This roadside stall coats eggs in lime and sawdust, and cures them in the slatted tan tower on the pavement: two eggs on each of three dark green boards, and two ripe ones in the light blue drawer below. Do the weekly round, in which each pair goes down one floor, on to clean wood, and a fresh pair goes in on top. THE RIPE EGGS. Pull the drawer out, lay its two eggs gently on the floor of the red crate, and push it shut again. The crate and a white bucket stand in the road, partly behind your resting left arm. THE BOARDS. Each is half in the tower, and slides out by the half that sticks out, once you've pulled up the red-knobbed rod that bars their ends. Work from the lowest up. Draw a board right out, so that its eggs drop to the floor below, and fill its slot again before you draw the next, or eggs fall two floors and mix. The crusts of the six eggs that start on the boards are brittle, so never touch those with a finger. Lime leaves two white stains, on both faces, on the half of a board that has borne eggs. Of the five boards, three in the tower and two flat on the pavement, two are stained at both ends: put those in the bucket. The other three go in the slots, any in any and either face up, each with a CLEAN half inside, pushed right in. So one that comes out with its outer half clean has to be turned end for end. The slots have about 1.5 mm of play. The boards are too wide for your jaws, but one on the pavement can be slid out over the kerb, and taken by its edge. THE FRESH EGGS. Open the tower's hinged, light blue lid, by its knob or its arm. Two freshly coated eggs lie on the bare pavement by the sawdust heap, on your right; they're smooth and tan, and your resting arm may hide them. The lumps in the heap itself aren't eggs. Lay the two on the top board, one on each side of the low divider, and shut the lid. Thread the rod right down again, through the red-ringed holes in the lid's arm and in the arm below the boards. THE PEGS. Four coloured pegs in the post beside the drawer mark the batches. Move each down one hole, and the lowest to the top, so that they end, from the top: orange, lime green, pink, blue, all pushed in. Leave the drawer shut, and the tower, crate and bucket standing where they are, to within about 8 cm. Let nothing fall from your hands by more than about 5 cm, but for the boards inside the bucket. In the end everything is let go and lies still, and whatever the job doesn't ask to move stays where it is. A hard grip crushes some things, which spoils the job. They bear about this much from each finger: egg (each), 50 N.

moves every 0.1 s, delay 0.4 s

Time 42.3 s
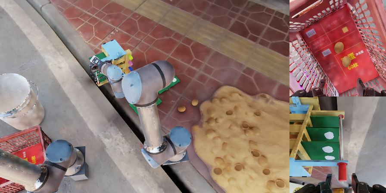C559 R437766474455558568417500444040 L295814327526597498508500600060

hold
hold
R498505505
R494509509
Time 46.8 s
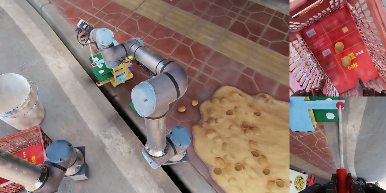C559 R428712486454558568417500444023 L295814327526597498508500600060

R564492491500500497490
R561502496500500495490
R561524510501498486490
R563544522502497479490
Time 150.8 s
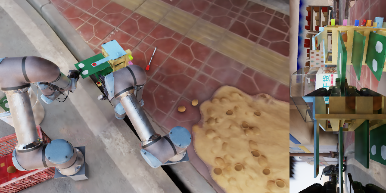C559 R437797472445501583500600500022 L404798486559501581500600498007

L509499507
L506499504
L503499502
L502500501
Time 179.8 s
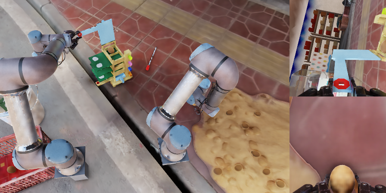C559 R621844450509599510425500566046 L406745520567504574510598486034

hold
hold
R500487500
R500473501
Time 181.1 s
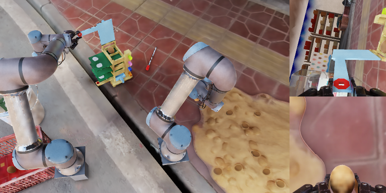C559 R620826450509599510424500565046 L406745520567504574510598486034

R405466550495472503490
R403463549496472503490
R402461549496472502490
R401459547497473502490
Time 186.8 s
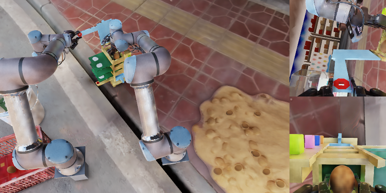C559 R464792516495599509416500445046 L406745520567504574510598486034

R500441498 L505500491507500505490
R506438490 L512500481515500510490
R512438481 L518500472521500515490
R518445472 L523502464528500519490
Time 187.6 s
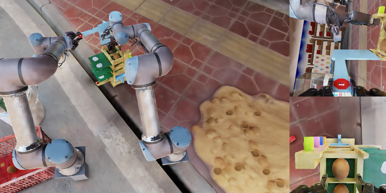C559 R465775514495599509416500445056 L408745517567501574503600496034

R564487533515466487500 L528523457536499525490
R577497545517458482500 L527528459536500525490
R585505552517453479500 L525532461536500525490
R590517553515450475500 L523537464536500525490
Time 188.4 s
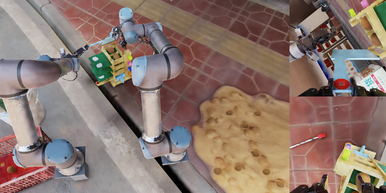C559 R488763518502597523442520421056 L421752497570485570465579551034

R574571531501450467490 L512551481536499525490
R564579523499450467500 L509549486534500523490
R555585517498450467500 L506546489531500521490
R542591509496450467500 L503538493525500517490
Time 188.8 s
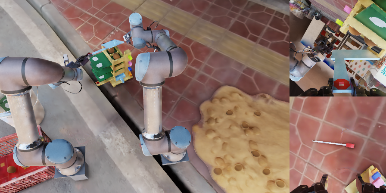C559 R510771530512593535487537408053 L426762490574479564452550572034

R531594504495449467500 L502529495519500513490
R516597496495449468500 L502519497513500509490
R505598491495449468500 L501512499508500505490
R493592485496452471500 L501507500504500503490
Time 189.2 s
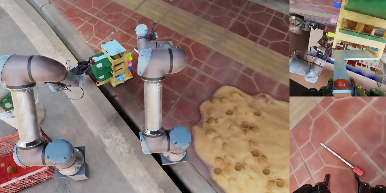C559 R526788536520588543536534413046 L428773486578476558445518581034

R485585482496455473500 L500504500
R485575487497466480500 L500502500
R489566493498476485500
R495557500499486491500
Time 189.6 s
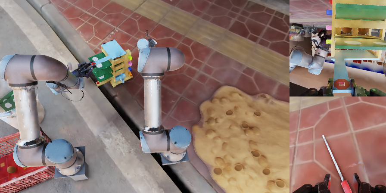C559 R531811537524584549575516436046 L429779485580476555444503583034

R499550505499492495500
R501536505500496498500
R501524503
R501515502
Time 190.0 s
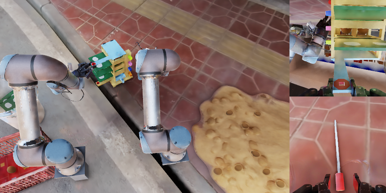C559 R528829534523581554593499462046 L429779485580476555444501583034

R501508500
R500505500
R500504499
R500503499
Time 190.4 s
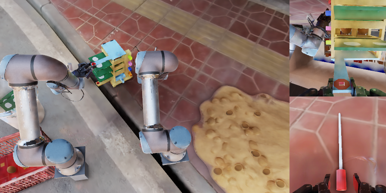C559 R528838535523580555594496467046 L429779485580476555444501583034

R500502499
hold
hold
hold
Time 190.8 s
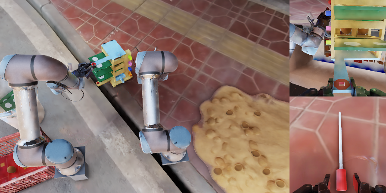C559 R528839535522580555594496467046 L429779485580476555444501583034

hold
R501502501
R501505502
R502507503499500500500
R502509504
R502509504
R502510504
R502510504
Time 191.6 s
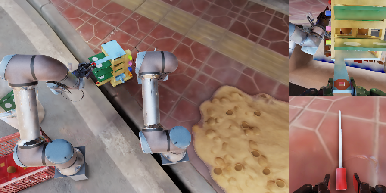C559 R528840535522580555594496467046 L429779485580476555444501583034

R501510504
R501510504
R501510504
R502510504
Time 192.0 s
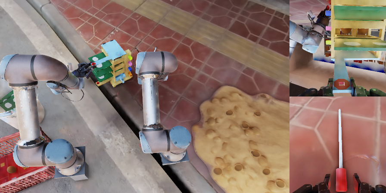C559 R528843536522581555594496467046 L429779485580476555444501583034

R502510504
R501508503
R501505502
R500503501500500500460
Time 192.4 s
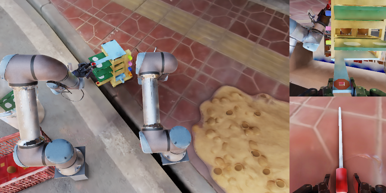C559 R529845537522581554594496467046 L429779485580476555444501583034

R500500500500500500460
R500499500500500500460
hold
R500499500500500500465
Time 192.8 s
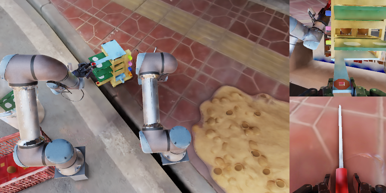C559 R529847537522581554594496467046 L429779485580476555444501583034

R500499500500500500478
R500499500500500500478
R500485500500500500478 L500502500
R500471500 L499502500501500501490
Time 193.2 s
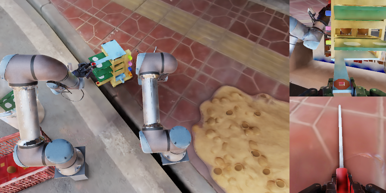C559 R529847537522581554594496467023 L429779485580476555444501583034

R500449500 L499503500
R499432499500501501490 L499504500
R493417496503509510490 L499503500501500501519
R487406493506518519490 L499502500501500500519
R478399490508525528490 L486501492500500500519
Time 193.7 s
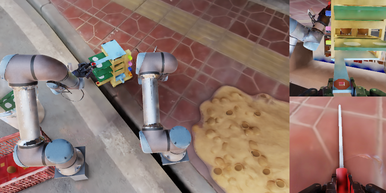C559 R529844537522581554594496467023 L429779485580476555444501583034

R471395488510529533490 L474500483500500500519
R463393488511530536490 L459499467500499500514
R456393488512530537490 L449498452
R450394488512529538490 L452498450
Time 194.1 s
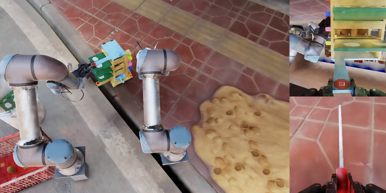C559 R528826537520581555592503461023 L429780485581476554444500583036

R446396487512528539490 L458498451
R442398486511527539490 L471499464
R439399486510525539490 L481499477
R436401484509524539490 L489499487
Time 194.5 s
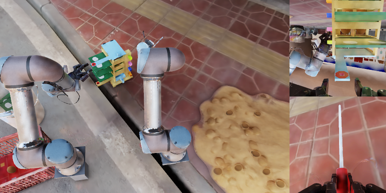C559 R520801534511581558575532442023 L421780479580476554444500583052

R433403483508522539490 L494500494
R431405480507521539490 L497500497
R429406479506520540490 L498500498
R427408475505519540490
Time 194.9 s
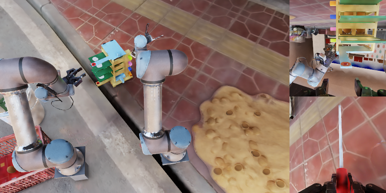C559 R506776531500576565546558432023 L413780469580476554444500583052

R426409473503518540490
R424412469501517541490
R423414465499516541490
R422417461497515542490
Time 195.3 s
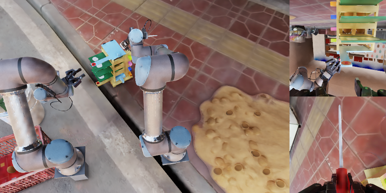C559 R490753527489570571512572431023 L412780468580476554444500583052

R422420457495515542490
R421425452492515543490
R420429447489516543490
R419437441484517544490
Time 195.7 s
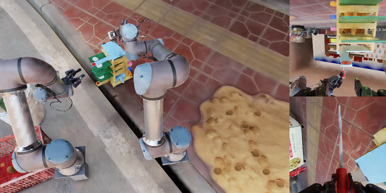C559 R472732520477563575477571433023 L412780468580476555444500583052

R418443435481518544490
R423457433477519541490
R428468433475520538490
R446486446478516529490
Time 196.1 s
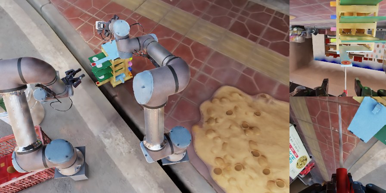C559 R453714509466556575446553435023 L412780468580476555444500583052

R461500459483513521490
R476514474489508513490
R487524485494505507490
R493522492497503504490
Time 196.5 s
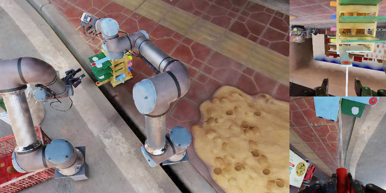C559 R435703494457556571423519439023 L412780468580476555444500583052

R496518497
R498512499
R499507500
R499504500
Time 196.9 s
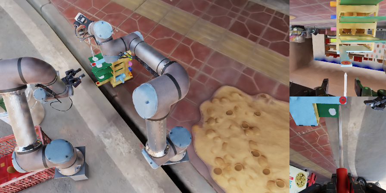C559 R427705486455557569417501445023 L412780468580476555444500583052

R499502500
hold
hold
hold
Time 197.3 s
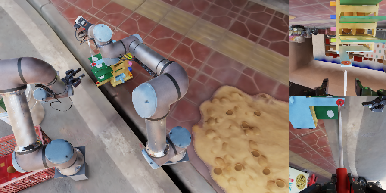C559 R427708486455557569416500446023 L412780468580476555444500583052

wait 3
R501505499
R502510498
R502517498
R502523498
R501533499
R501543500
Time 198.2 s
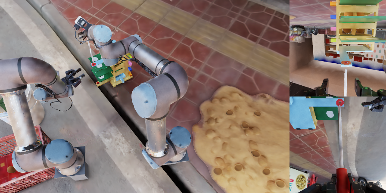C559 R427709486455557569416500446023 L412779468580476555444500583052

R501559500
R501573500
R501584499
R501591499
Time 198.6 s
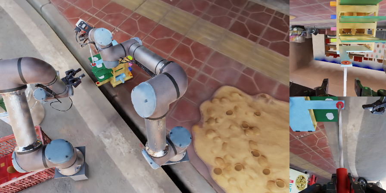C559 R427714485455557569416500446023 L412779468580476555444500583052

R501594499
R501595499
R501587499
R501579499
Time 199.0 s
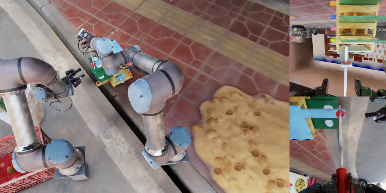C559 R427730485455557569416500446023 L412779468580476555444500583052

R501563499
R501549499
R501533499
R501520499
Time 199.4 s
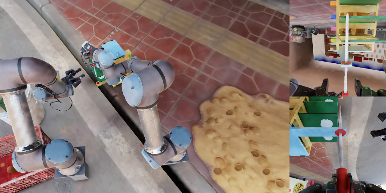C559 R427752485455557569416500446023 L412779468580476555444500583052

R501511499
R501506499
R501503500
hold
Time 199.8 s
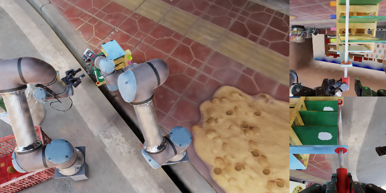C559 R427764485455557569416500446023 L412779468580476555444500583052

hold
hold
hold
hold
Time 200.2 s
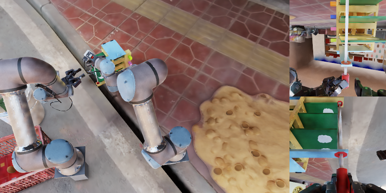C559 R427766485455557569416500446023 L412779468580476555444500583052

R500505500
R499510500
R499517500
R499522500
R499523500
R500523499
R500517499
R500511499
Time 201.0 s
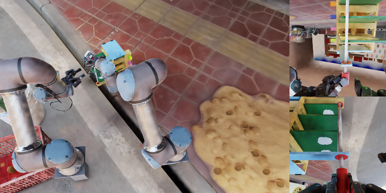C559 R427769485456558569416500446022 L412779468580476555444500583052

R500506500
R499503500
hold
hold
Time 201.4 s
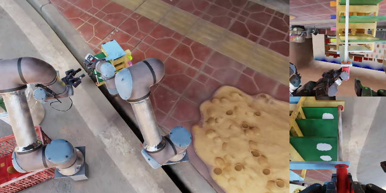C559 R427774485456558569416500446022 L412780468580476555444500583052

hold
hold
hold
R500500499499500500518
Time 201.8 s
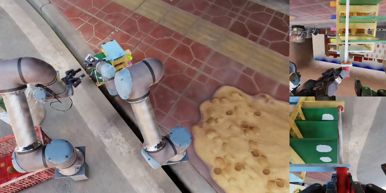C559 R427775485455557569416500446022 L412780468580476555444500583052

R500500499499500500518
R507492489499500500518
R513483479499500500518
R521472468500500500516
R527462460
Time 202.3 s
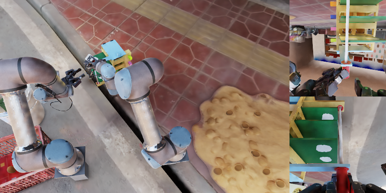C559 R427775485455557569416500446022 L412780468580476555444500583052

R532475467500499500500
R536490476
R549519492499499498500
R561542505498500497500
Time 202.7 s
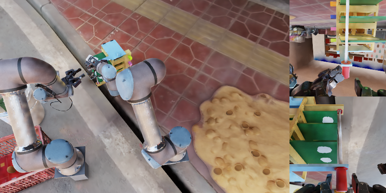C559 R430773481455558568416500446040 L412780468580476555444500583052

R570560516497501495500
R576573523496501495500
R578579527495502495500
R579582530495503495500
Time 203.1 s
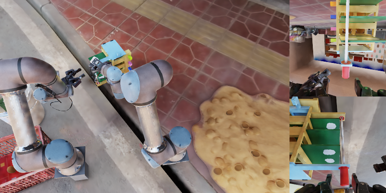C559 R439770475455558568416500445040 L412780468580476555444500583052

R578583531495503495494
R578584533495503496494
R577585534495502497494
R576586536496502498490
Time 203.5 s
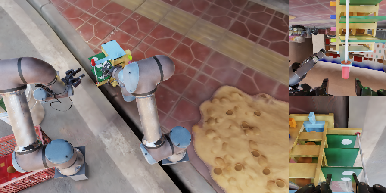C559 R456787479458562566416501446040 L412780468580476555444500583052

R573583538498500500500
R570581541500499502500
R557566537502497503500
R546552533503496504500
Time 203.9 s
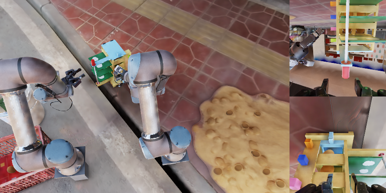C559 R475808487462567564415502448035 L412780468580476555444500583052

R530534524503497503500
R518519516502498502500
R510509509
R505503505
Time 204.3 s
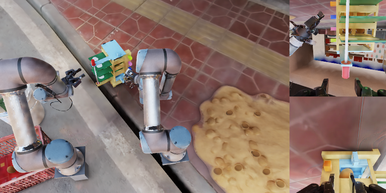C559 R491827496461567563415501447030 L412780468580476555444500583052

R502501503
R501499503
R500499502
R500499502
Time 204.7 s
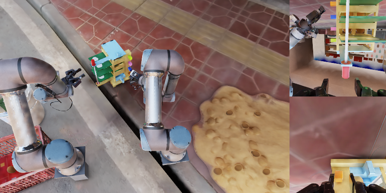C559 R497834500459565564416500445030 L412780468580476555444500583052

hold
hold
hold
hold
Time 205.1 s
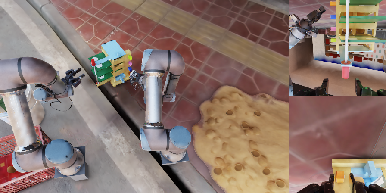C559 R497834501458565564416500445030 L412780468580476555444500583052

R497506504
R494513509
R489518517
R484522523
R483518525
R482514526
R484509523
R486506520
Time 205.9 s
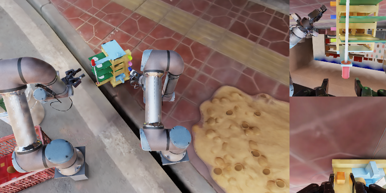C559 R496836503458565564416500445030 L412780468580476555444500583052

R490504514
R493503509
R496502505
R498502502
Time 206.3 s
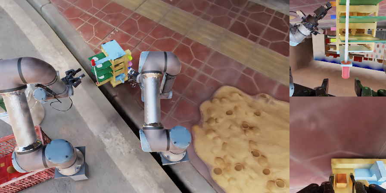C559 R492839509458565564416500445030 L412780468580476555444500583052

R499502500
hold
R500501499500500500470
R500501499500500500470
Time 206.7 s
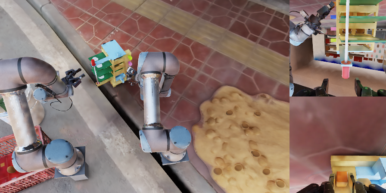C559 R490839512458565564416500445030 L412780468580476555444500583052

R500500499500500500470
hold
R500499500500500500480
R500499500500500500480
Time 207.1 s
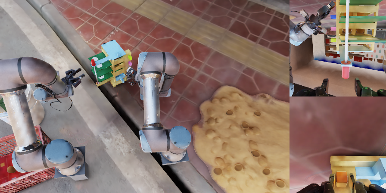C559 R490840512458565564416500445030 L412780468580476555444500583052

R502500497500500500480
R504500493
R507500489
R510500486
R511499484
R512499483
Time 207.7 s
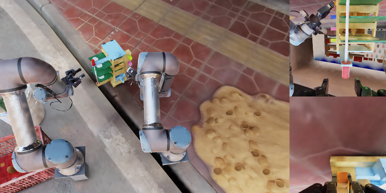C559 R490840512459565564416500445021 L412780468580476555444500583052

R515499479
R517499475
R520504471494500496490
R522510468489500493490
